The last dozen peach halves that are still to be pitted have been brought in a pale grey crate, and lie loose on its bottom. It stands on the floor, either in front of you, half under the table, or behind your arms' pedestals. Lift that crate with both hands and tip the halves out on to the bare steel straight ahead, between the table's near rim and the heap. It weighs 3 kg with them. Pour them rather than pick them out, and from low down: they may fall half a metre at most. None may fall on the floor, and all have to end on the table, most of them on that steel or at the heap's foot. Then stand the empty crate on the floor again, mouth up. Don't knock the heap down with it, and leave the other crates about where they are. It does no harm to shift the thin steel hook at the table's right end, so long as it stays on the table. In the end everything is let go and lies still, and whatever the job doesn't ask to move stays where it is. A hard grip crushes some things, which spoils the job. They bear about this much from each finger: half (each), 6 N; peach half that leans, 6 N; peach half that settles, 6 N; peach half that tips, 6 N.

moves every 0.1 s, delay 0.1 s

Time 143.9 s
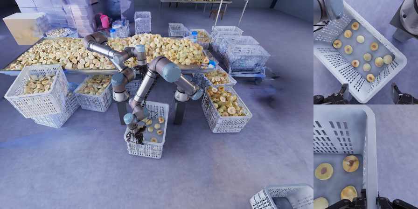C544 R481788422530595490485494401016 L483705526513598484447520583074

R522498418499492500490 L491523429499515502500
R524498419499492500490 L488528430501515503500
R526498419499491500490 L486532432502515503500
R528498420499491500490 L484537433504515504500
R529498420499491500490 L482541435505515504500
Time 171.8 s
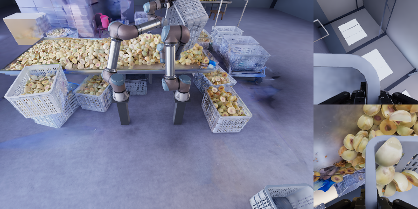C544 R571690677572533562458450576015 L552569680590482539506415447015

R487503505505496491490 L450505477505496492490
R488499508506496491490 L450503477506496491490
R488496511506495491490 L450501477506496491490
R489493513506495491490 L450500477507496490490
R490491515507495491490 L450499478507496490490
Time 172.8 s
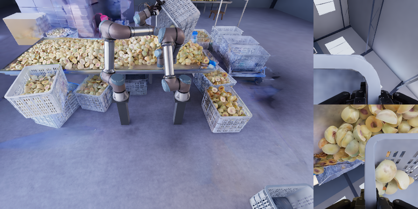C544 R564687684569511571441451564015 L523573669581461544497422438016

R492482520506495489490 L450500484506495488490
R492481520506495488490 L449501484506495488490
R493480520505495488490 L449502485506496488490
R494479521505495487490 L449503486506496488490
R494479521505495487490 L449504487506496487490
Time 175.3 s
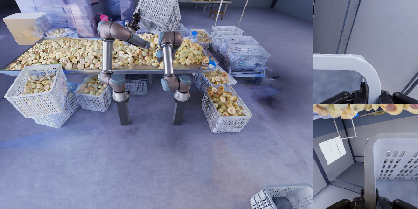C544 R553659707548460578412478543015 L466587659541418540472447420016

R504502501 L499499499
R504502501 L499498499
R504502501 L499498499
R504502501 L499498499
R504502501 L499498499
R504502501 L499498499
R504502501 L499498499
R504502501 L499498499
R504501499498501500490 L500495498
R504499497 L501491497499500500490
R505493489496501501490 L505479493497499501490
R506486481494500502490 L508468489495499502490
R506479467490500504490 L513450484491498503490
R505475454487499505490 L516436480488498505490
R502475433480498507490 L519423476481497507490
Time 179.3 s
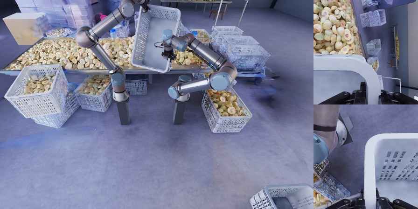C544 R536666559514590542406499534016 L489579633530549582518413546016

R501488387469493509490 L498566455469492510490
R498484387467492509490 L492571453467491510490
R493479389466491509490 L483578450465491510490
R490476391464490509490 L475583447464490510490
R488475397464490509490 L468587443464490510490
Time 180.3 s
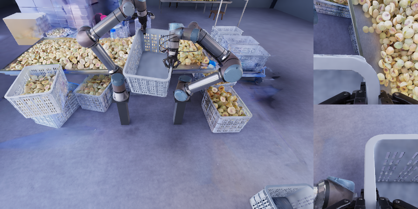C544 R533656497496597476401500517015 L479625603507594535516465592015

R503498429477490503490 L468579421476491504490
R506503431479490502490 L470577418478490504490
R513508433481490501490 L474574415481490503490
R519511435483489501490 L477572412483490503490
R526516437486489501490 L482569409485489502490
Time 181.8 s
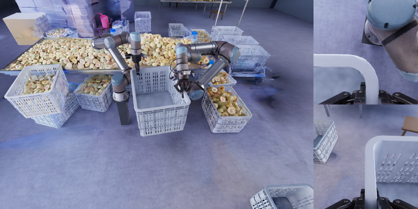C544 R556674444512580441402500481016 L467683527501600495481506598015

R536570471501483501490 L487567415501483501490
R532575476502483501490 L484570417502483501490
R529579479502483501490 L483572419503483501490
R525582484503482501490 L481574422504482501490
R522584488503482502490 L479576424504482501490
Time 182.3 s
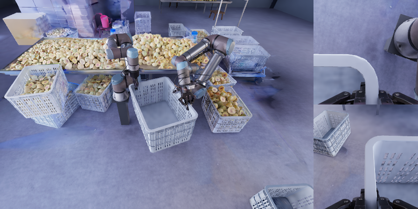C544 R566695435522581445407500464016 L463702501501600495464505593015

R518587492503482502490 L478578427504482501490
R514588496502482502490 L477580429504482501490
R511590500502481502490 L476582431504482502490
R508591503502481502490 L476583433503482502490
R505592507501481502490 L475585436503481502490
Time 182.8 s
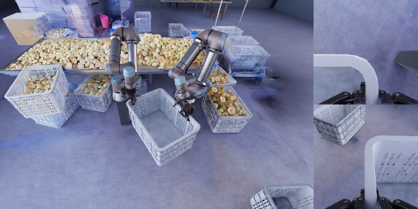C544 R571721433530583452415500447016 L457725477501600498447502585015

R502592511501481501490 L476586438503481502490
R500592514501481501490 L476588442502482502490
R498592517501482501490 L477590445502482502490
R496594520500482500490 L478594449502482501490
R495597522500482500490 L479598451502482501490
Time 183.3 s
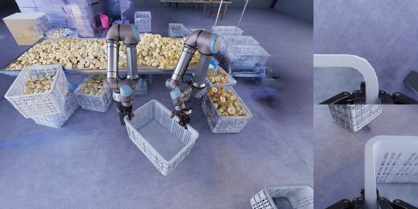C544 R571748435537584460427500431016 L451750458499600500431500573015

R494595523499483500490 L481597456502484500490
R494592523499485500490 L484595460501485500490
R494582521499487499490 L487585468501487500490
R495572519499489499490 L489576474501489500490
R497557514500492499490 L491561481501492500490
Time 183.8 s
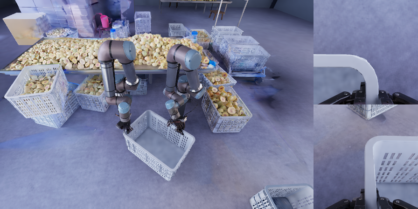C544 R568776442543584467440500420016 L446778444499600500420499560015

R498544510500494499490 L493548487501494500490
R500530507500496499490 L495533493501497500490
R501519504 L496522497
R502511503 L497513500
R502506501 L497508501
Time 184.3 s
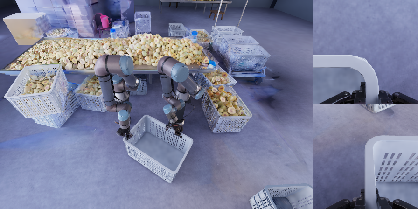C544 R567789444545584470445500417015 L445791439500600500417500555015

R502503501 L497504502
R502501501 L497503503
R502500501 L498502503
R502500501 L498502503
R502499501 L498501503
R502499501 L498501503
R502499500 L498501503
R503499500 L498501503
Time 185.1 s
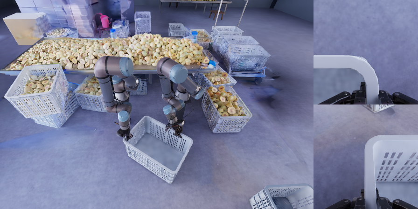C544 R567790445545584470445500416015 L445792439500600500417500555015

R503499500 L498501502
R503499500 L498501501
R503499500
R503499500
R503499500
R503499500
R503499500500500499540 L499500500500500501540
R503499500500500499540 L499500500500500501540
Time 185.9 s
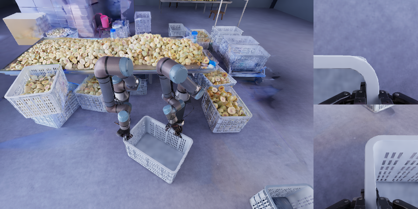C544 R567790445545584470445500416015 L444793439500600501417499555015

R503499500500500499540 L499499500500500501540
R503499500500500499540 L499499500500500501540
R500500500500500500537 L501500500500500500535
R500500500500500500522 L501500500500499500522
R500500500500500501507 L501500500500499500508
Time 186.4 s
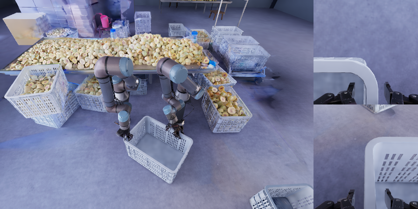C544 R567790445546584470445500416055 L444793440499600501417498556054

R500500500500500501506 L500500500500500500506
hold
hold
hold
hold
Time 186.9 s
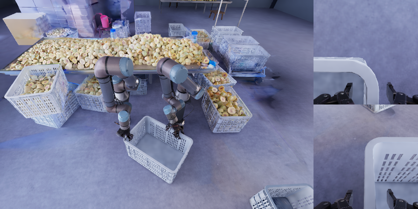C544 R567790445545584470445500416061 L444793440499600501417498555061

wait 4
R500494500 L500493500
R500488500 L501487500
R500472500 L501469500
R499458500 L501454501
R500446500 L501441501
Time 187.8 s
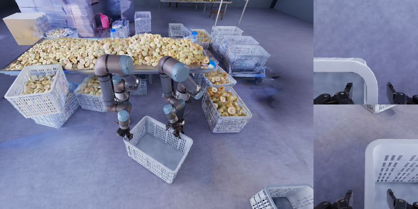C544 R567787445545584470445500416061 L444789439499600501417498556061

R500438500 L501432502
R500440500 L501434502
R500444500 L501439502
R500456500 L501452502
R500467500 L501463501
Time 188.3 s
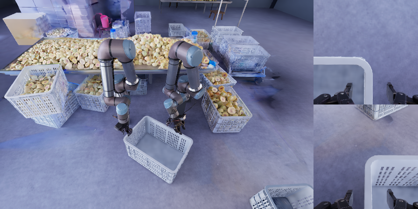C544 R567771445545584470445500416061 L444771439499600501417498556061

R500479500 L501476500
R500487500 L501486500
R499493499 L500492500
R499496499 L500496500
R499498499
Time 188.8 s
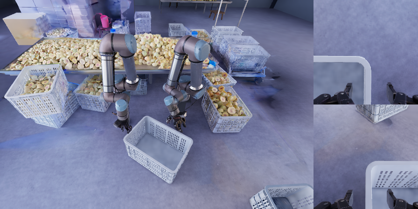C544 R568764445546584470445500416061 L444764439499600501417498556061

R498498499
R498499499
hold
hold
hold
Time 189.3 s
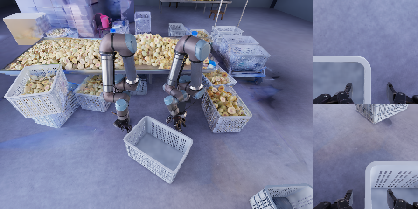C544 R567764445545584470445500416061 L444763439499600501417498556061

hold
hold
hold
hold
hold
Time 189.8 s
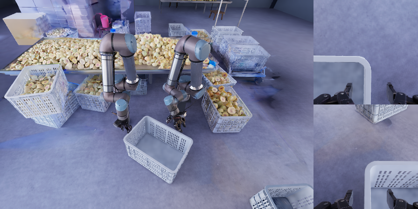C544 R567764445545584470445500416061 L444763439499600501417498556061

hold
hold
hold
hold
hold
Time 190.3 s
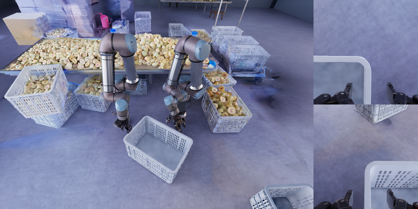C544 R567764445545584470445500416061 L444763439499600501417498556061

done
